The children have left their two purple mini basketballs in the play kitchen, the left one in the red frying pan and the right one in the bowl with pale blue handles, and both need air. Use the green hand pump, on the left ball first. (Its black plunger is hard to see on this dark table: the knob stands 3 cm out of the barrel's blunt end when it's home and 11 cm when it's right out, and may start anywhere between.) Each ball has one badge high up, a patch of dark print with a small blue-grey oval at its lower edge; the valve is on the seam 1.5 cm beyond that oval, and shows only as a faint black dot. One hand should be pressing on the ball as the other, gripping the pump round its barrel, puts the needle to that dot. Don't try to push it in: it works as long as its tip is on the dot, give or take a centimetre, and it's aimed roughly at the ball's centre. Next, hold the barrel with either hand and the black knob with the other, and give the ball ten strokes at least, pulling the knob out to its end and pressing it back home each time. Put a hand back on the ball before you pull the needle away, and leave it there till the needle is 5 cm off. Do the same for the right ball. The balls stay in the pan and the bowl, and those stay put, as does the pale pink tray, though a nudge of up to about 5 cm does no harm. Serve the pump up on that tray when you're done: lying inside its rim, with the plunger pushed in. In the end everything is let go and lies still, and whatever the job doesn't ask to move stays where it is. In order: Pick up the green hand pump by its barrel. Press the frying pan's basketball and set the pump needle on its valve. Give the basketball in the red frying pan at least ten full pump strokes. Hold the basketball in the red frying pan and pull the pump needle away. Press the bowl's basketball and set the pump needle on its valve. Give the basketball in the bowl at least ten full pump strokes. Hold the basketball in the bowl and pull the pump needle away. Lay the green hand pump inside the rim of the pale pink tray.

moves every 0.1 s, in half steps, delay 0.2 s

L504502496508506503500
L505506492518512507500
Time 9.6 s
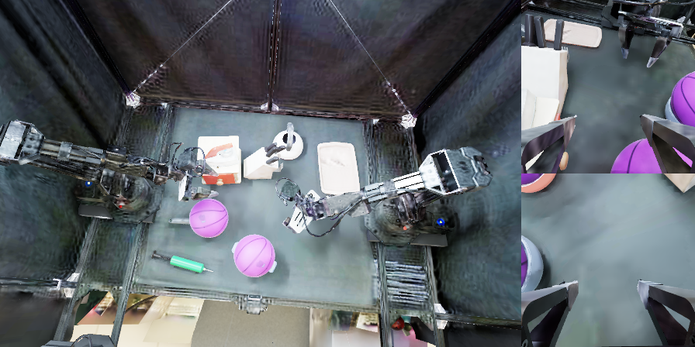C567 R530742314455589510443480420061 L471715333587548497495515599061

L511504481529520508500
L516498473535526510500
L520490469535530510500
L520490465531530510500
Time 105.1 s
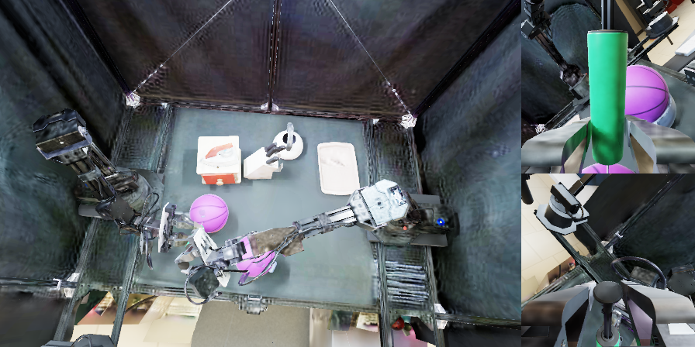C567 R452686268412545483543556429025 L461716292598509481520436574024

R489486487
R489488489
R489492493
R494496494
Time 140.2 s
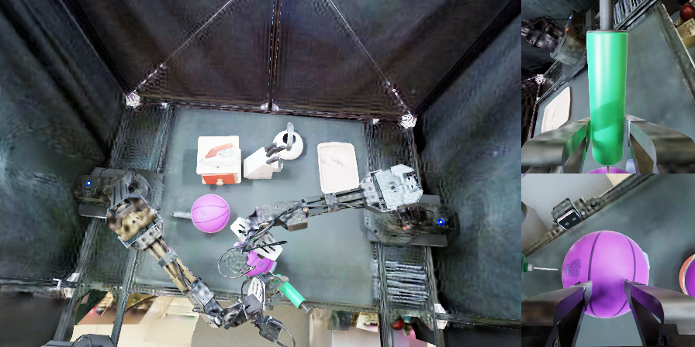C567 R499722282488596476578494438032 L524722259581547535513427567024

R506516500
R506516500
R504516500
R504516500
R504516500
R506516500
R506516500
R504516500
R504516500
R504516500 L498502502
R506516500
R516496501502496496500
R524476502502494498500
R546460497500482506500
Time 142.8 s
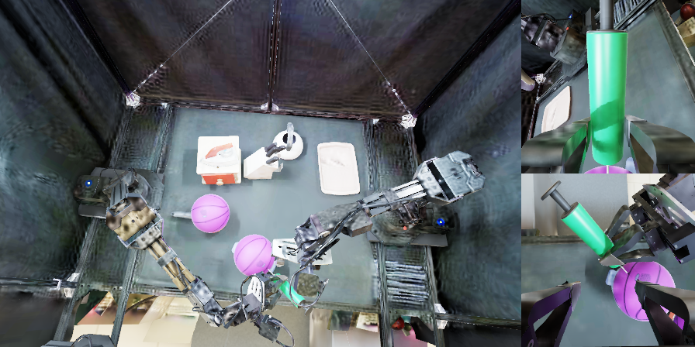C567 R526704266478592466598520491056 L523722259581547535513427567024

R534490442501464516500
R532494440501462516500
R528498440501462516500
R524504442501462514500
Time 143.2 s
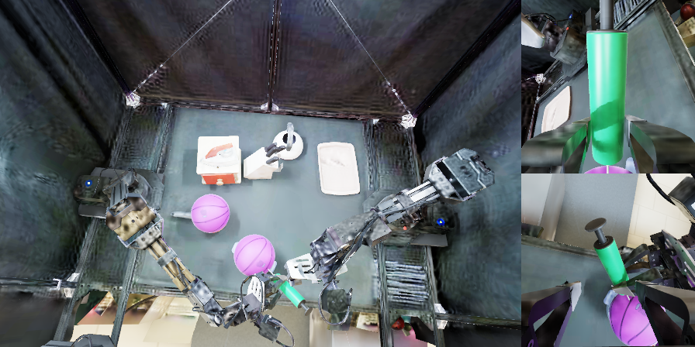C567 R532702255477589461594531515056 L523722259581547535513427567024

R516514443501462514500
R510520447501466512500
R503524462502478506500
R498534474502490498500
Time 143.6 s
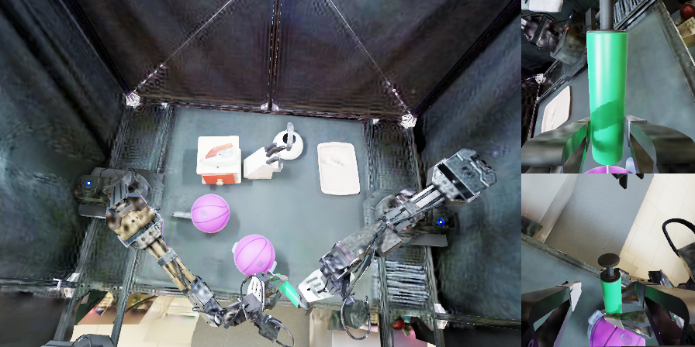C567 R536701246477587456583541537056 L523722259581547535513427567024

R491536481
R489536483
R491536485
R493532486
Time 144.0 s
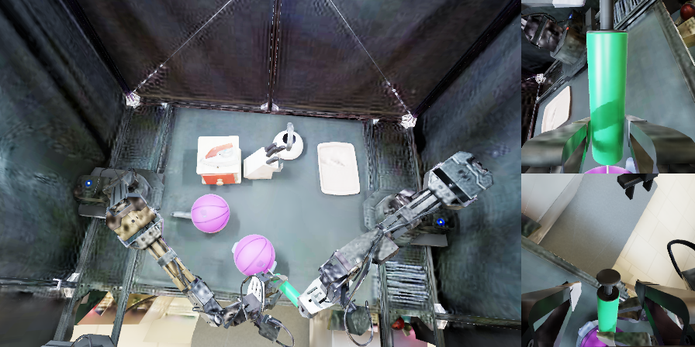C567 R536704242479587455581541541056 L523722259581547535513427567024

R495526488
R495526490
R495528490
R495530490
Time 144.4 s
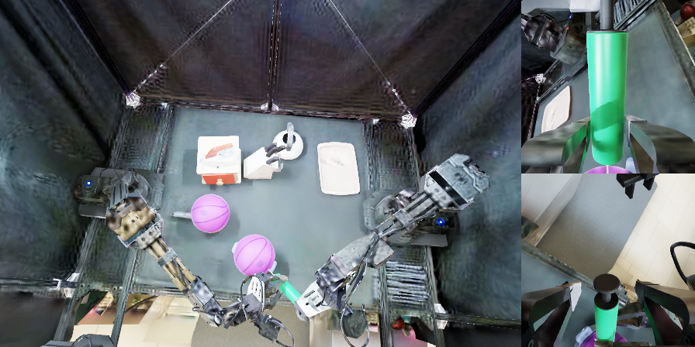C567 R534707240479587455581541541056 L523722259581547535513427567024

R495524492
R498520494
R500516496
R500514496
